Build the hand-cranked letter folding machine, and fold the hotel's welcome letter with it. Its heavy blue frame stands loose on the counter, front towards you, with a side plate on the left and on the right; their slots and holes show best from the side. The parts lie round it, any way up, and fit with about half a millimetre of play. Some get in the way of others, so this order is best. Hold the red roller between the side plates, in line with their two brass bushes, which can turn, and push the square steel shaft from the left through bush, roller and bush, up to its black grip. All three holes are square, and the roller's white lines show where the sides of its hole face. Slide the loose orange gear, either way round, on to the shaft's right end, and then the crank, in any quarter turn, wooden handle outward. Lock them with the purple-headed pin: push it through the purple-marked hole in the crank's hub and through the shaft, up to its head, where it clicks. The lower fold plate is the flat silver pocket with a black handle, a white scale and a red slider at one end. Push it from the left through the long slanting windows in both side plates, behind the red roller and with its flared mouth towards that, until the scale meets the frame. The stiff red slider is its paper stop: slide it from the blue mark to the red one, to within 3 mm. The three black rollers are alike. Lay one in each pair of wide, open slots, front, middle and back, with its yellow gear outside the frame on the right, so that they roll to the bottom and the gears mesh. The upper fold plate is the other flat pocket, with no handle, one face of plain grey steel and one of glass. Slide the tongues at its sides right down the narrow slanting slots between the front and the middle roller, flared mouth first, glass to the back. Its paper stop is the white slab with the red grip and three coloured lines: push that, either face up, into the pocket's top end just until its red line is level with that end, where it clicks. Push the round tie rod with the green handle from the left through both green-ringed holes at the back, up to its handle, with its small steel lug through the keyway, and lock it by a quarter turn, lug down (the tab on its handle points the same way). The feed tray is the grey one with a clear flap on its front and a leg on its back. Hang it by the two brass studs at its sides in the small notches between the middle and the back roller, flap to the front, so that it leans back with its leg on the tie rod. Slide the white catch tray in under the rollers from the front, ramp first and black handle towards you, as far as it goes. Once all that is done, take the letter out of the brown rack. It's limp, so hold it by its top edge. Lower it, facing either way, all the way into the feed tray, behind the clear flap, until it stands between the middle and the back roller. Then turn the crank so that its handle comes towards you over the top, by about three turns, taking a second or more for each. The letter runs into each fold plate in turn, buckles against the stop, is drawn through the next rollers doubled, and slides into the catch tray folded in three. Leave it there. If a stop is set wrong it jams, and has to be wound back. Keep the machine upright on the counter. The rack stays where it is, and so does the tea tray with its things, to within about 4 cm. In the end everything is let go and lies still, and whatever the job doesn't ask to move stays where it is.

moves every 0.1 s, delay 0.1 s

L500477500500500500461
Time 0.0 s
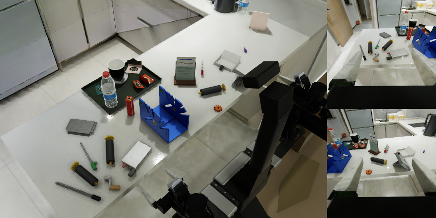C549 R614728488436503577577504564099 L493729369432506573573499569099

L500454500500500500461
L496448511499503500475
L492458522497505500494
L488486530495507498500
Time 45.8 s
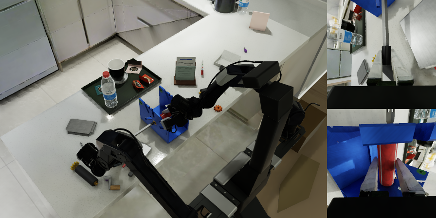C549 R500772475439566544456426551036 L454771435528546584546571446017

L507500505
L507500506
L506500505
L504499503
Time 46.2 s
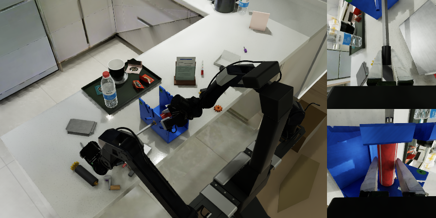C549 R500772475439566544456426551036 L456771437528546584546571446017

L502499501
L502500501
L502500501
L502500501
L502500501
L502500501
hold
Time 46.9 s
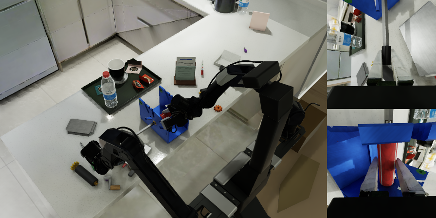C549 R500771475439566544456426551036 L457771437528546584546571446017

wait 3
L498500498
L495499495
L492499494
L491500492
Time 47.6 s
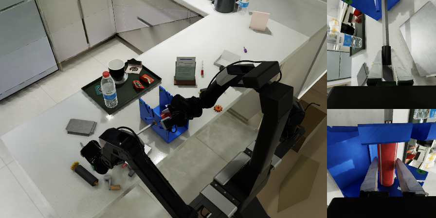C549 R500771475439566544456426551036 L456770437529546584545571446017

L492501493
L492501493
L492501493
L491501493
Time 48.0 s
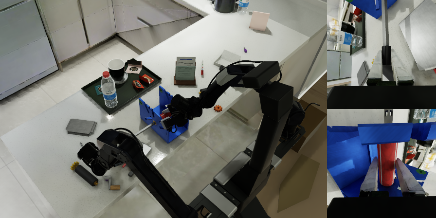C549 R500771475439566544456426551036 L455770435529546584545571446017

L493501495
L495502497
L497502498
L497502498
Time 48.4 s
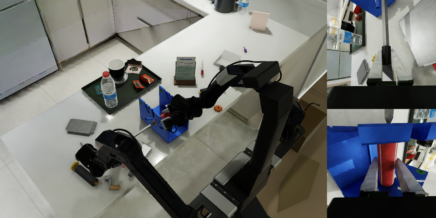C549 R500771475439566544456426551036 L453770434529546584545571446017

L497501498
L497501498
L498501498
hold
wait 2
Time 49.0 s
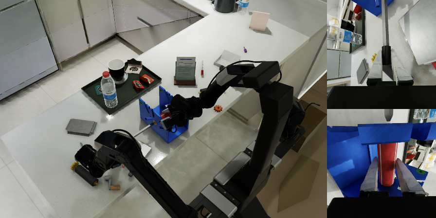C549 R500771475439566544456426551036 L453771434529546584546571446017

hold
L502500502503499503490
L504499504506499505490
L507500505504500503490
L510500506
L509499507
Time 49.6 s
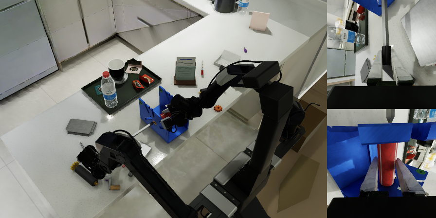C549 R500771475439566544456426551036 L453770435525542587543576451017

L509499507
L510499506
L512499508
L514499510
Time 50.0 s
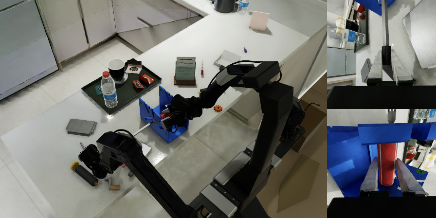C549 R500771475439566544456426551036 L453771435523543587543576451017

L515499510500503500490
L515498509500504499490
L515498509501504499490
L515498509501504499490
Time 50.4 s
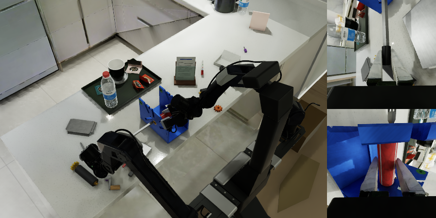C549 R500771475439566544456426551036 L453771436521544587543576451017

L515498508501504498490
L515498508501505498490
L516498508501505498490
L516498508501505498490
L515498508501505498490
L515498508501505498490
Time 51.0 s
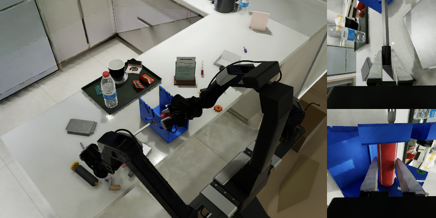C549 R500771475439566544456426551036 L453771436521544587543576451017

L516498508501505498490
L516497508501505498490
L515498508501505499490
L515497508501505499490
L512498505500504498490
L509499502499504497490
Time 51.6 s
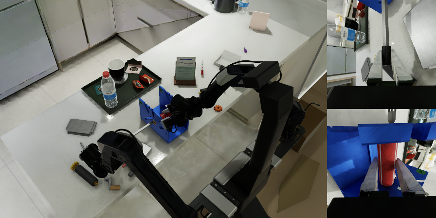C549 R500771475439566544456426551036 L453771436521544587543576451017

L510498503499504497490
L507498501499503497490
L505499499499503498490
L503499499499502498490
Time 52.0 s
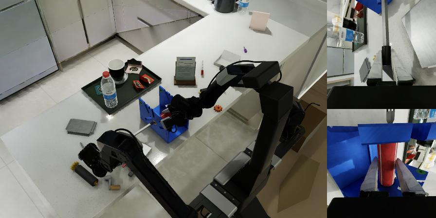C549 R500771475439566544456426551036 L454771435525546585544573448017

L498499498
L495499497498500499490
L494500496
L495500498
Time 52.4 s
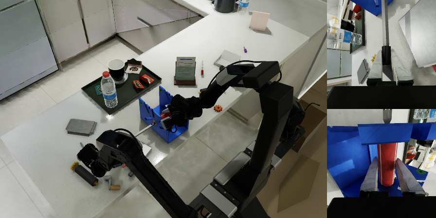C549 R500771475439566544456426551036 L453771434527547584545571446017

hold
hold
hold
L502500502497500498490
L503500503495499495490
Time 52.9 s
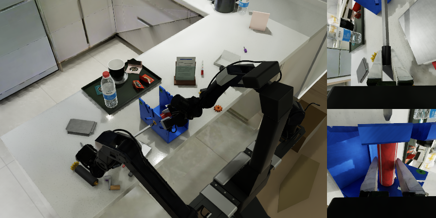C549 R500771475439566544456426551036 L453771434527547584546570446017

L504499505496499497490
L506499507498500499490
L507498507
L507499506
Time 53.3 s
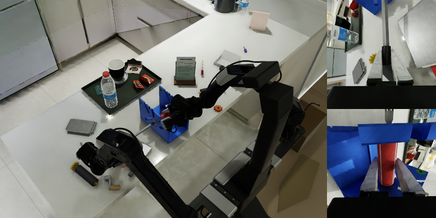C549 R500771475439566544456426551036 L454771436528550582549566443017

L507499506
L507499506
L507498506
L507499507
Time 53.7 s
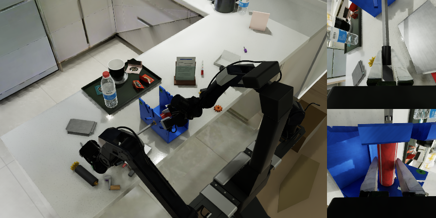C549 R500771475439566544456426551036 L456772437528550582550565443017

L505499505
L503499503
L502499502
L502498502
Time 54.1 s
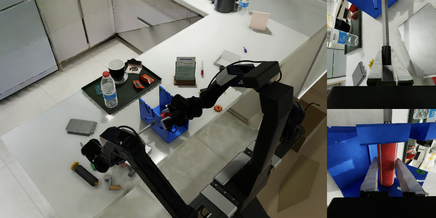C549 R500771475439566544456426551036 L457772438528550582549566443017

L502499502
L502499502
L502499502
L502499502
L502499502
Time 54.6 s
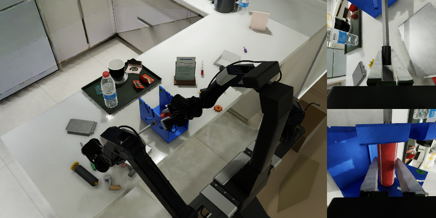C549 R500771475439566544456426551036 L457772438527551582549566443017

L502499501
L502499501
L502499501
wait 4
L505499504
L509499507502501501490
L508498506
L510498506502501501490
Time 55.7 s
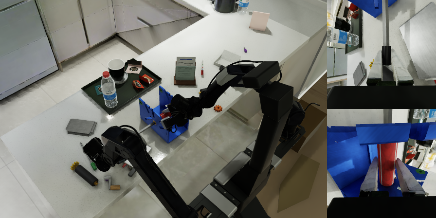C549 R500771475439566544456426551036 L457772439526551582549567444017

L511498507
L512498508
L513498509502503500490
L515497509503503501490
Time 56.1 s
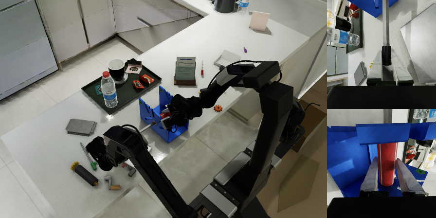C549 R500771475439566544456426551036 L458772440522551583549568445017

L516497510503503501490
L516496510503504500490
L515496509503505500490
L514496508502505500490
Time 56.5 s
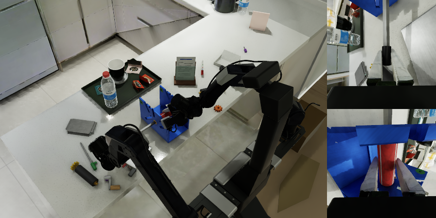C549 R501771476440566544456426551036 L459772441520551584549569447017

L513496507502505499490
L513497507502505499490
L513497507502505499490
L513497507502505499490
L513497507502505499490
L513496507502506499490
L513497506502505499490
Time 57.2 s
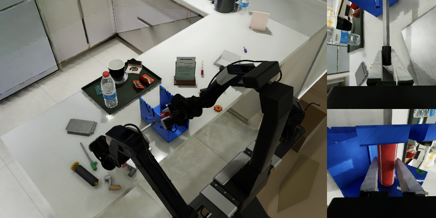C549 R501771476440566544456426551036 L459772441520551584549569446017

L513497506503505499490
L513496506503505500490
L513497506502505499490
L513497506502505499490
